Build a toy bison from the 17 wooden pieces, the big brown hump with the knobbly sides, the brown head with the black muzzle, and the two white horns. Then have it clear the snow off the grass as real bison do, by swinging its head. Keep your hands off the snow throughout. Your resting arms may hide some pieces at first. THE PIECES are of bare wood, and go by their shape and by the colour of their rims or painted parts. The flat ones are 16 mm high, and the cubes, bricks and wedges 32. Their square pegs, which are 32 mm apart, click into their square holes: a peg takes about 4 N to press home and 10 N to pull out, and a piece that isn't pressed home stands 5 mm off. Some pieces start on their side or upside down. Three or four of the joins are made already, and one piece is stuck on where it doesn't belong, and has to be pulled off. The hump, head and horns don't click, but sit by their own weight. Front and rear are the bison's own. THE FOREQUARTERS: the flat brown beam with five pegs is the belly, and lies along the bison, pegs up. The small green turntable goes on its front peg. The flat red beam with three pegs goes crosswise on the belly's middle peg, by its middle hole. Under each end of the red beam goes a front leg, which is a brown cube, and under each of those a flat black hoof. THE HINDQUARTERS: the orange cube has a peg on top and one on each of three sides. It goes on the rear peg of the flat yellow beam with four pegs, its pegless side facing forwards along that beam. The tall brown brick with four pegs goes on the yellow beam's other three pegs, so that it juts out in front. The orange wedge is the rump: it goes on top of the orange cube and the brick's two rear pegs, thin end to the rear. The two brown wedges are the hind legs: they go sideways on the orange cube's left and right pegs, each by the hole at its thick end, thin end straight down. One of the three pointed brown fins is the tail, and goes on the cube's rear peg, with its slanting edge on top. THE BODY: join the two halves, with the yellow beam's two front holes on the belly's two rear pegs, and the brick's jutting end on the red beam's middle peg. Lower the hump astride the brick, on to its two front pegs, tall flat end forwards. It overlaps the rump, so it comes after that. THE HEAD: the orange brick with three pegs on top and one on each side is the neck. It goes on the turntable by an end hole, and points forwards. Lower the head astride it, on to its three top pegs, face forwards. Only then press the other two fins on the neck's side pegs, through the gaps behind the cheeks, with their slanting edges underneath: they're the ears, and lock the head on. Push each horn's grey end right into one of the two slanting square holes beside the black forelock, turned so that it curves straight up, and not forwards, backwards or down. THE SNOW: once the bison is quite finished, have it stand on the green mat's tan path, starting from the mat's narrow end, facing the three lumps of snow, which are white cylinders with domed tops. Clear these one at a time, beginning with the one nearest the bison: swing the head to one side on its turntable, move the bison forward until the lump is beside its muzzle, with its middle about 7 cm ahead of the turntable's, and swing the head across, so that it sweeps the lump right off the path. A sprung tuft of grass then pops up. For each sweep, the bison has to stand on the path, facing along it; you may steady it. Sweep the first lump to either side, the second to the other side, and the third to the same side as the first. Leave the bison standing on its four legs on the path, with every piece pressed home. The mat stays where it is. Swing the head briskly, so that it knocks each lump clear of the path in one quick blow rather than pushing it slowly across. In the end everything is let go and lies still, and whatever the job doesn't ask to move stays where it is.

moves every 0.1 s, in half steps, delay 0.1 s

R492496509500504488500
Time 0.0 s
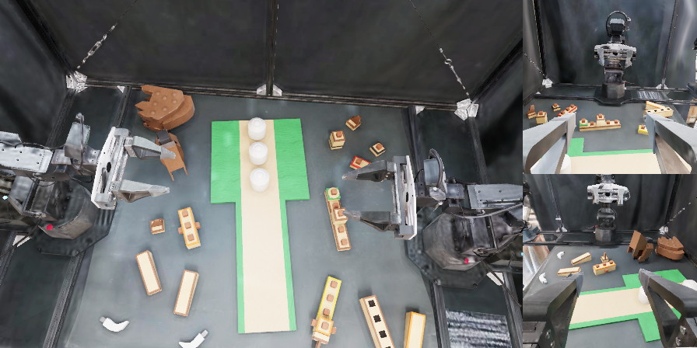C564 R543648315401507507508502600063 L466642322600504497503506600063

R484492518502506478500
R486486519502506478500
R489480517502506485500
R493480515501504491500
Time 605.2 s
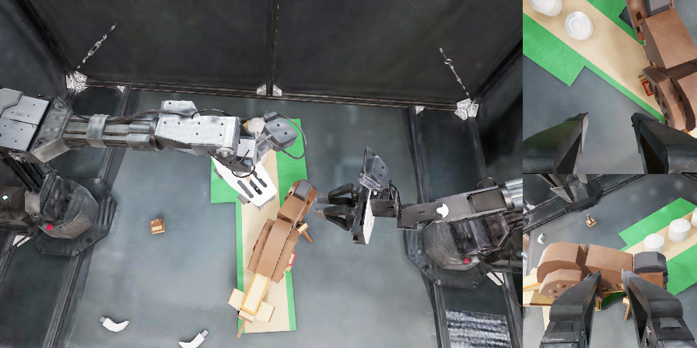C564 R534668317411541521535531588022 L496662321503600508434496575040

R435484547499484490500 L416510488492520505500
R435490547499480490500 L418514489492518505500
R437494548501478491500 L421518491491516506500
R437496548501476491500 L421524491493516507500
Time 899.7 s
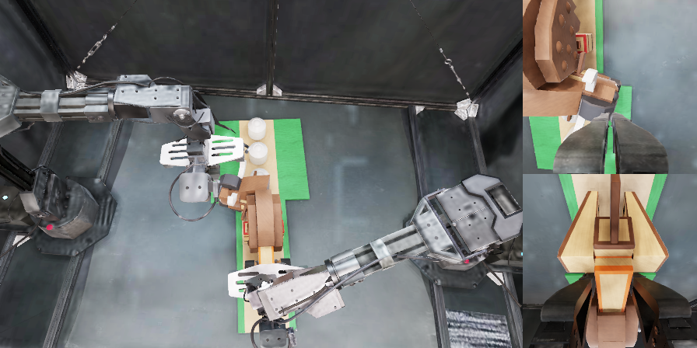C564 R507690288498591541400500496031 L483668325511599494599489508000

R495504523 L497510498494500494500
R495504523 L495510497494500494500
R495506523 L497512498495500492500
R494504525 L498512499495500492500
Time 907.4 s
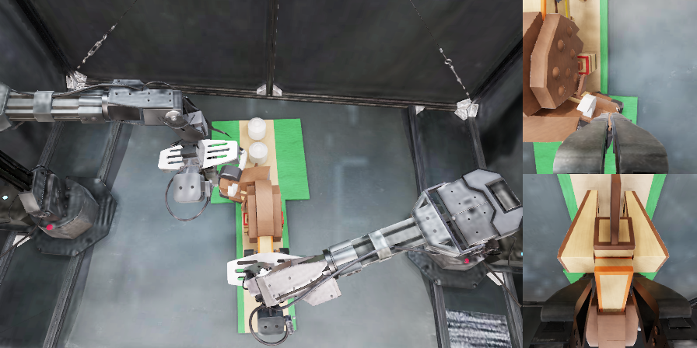C564 R506690293498591542400500497031 L482672324519597487598482508000

R497504489
R499506490
R497506489
R499506490
R499506490
R499506490
R499506490
R499506487
R499504490
R499504490
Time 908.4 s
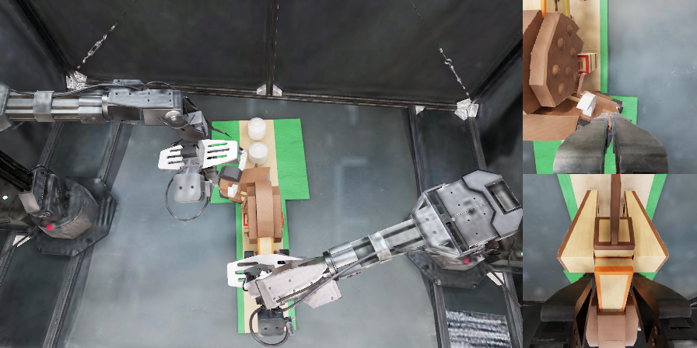C564 R506690293498590543400500497031 L482672324519597487598482508000

R499504490
R498504492
R498504492
R498502492
R498504492
R498502492
R500504493
R500504493
R500504493
R498504492
R500504493
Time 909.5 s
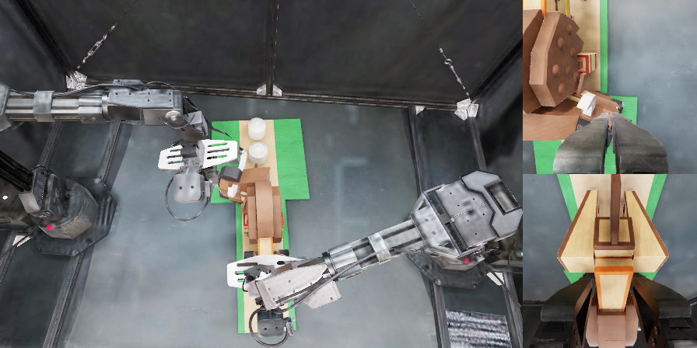C564 R506690293498590543400500497031 L482672324519597487598482508000

R500502493
R501504494
R501502494
R501502494
R501502494
R501502494
R500502496
R499500494
hold
R500502496
R500502496
R500502496
R501502491
R501502487
R501502487
R499502490
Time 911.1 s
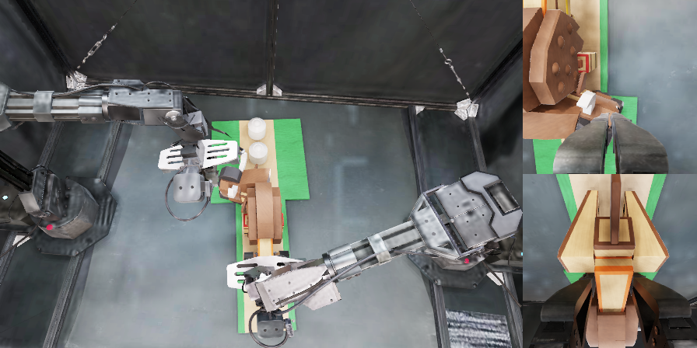C564 R506690292498590543400499497031 L482672324519597487598482508000

R500500493
R501500494
R501502494
R501500494
R501502494
R501502494
R501500494
R500500496
R500502496
hold
R500500496
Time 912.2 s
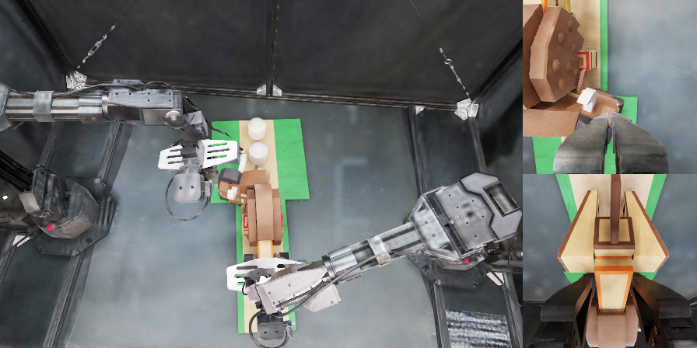C564 R506690292498590543400500497031 L482672324519597487598482508000

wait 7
R500500504 L503526502
R500502512 L504548505502502501500
R500500512 L502568504
R501502510 L500578504
R501500510 L493556531499500502540
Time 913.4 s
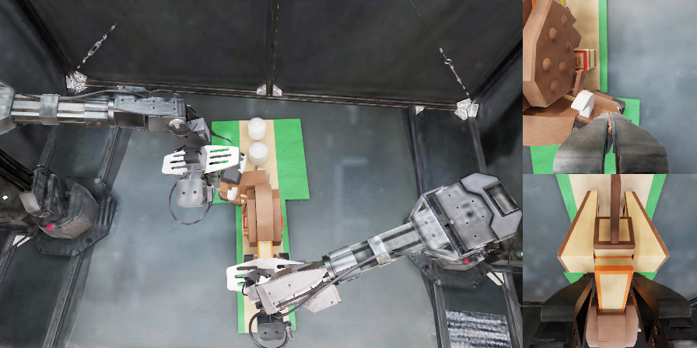C564 R506690291498590543400500497031 L483679325519597488598482507000

R501500510 L485536559499500502540
R501500510 L489522578499498502540
R501500510 L499518582499496502532
R501500513 L515518578499498502518
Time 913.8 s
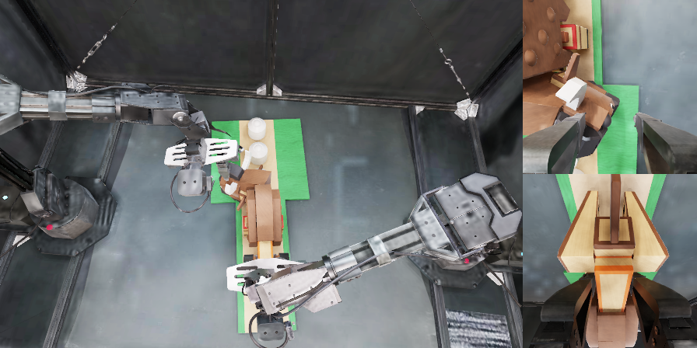C564 R506690291498590543400500497031 L481685334519597488598481507050

R503502511 L532512574499500502507
R503500511 L545510568
R503502511 L555510563
R503500511 L568508550
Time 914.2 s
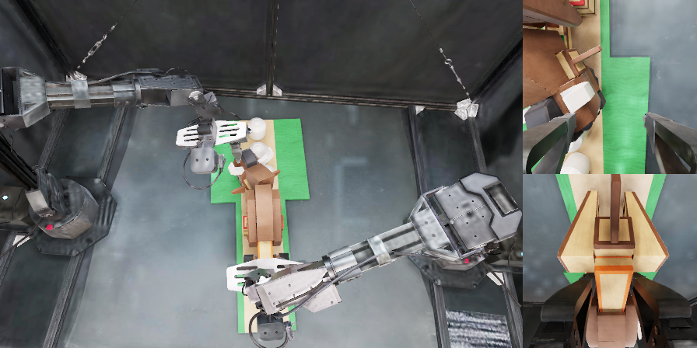C564 R506690291498590543400499497031 L486687347518598487598483507062

R500502512 L574506539
R501500510 L577486520
R501500510 L577470505
R500500512 L577458494
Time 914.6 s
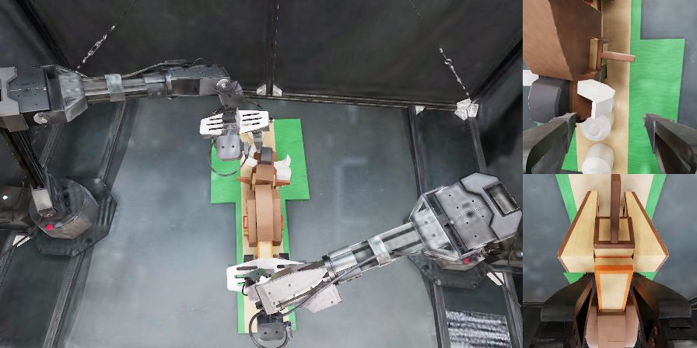C564 R506690291498590543400499497031 L498687353518598487598483508062

R500500512 L561466486
R501500513 L561492474
R501500510 L565516463
R501500513 L563522457
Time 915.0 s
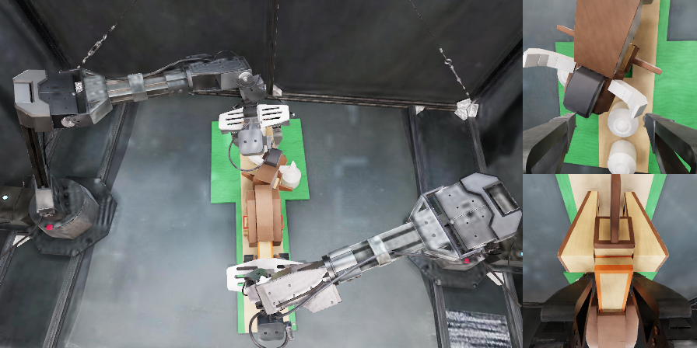C564 R506690291498590543400500497031 L507683353518598487598483508062

R501500510 L556518452
R501498513 L538510451
R501498513 L522504457
R500498512 L514480462
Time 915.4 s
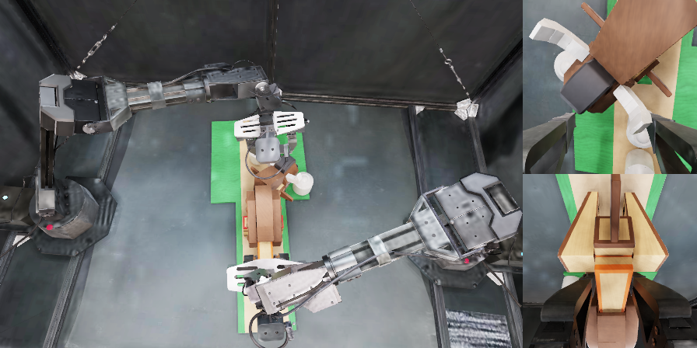C564 R506691291498590543400500496031 L516686351518598489598483509063

R501498513 L510464466
R501498513 L508456472
R501498513 L507458478
R501498513 L507462485
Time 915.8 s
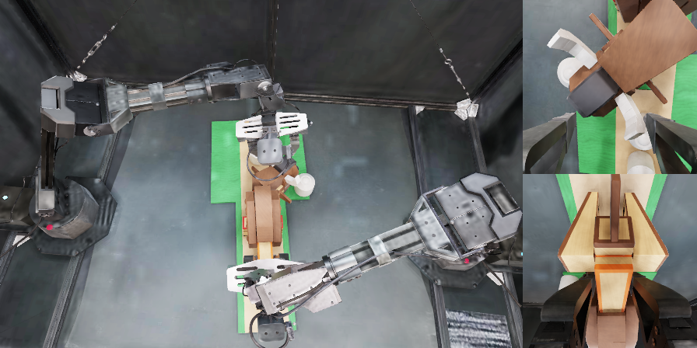C564 R506691291498591542400500496031 L516683348517598488598484508063

R501498513 L508464491
R501498513 L506470490
R501498513 L506472490
R501498513 L506472490
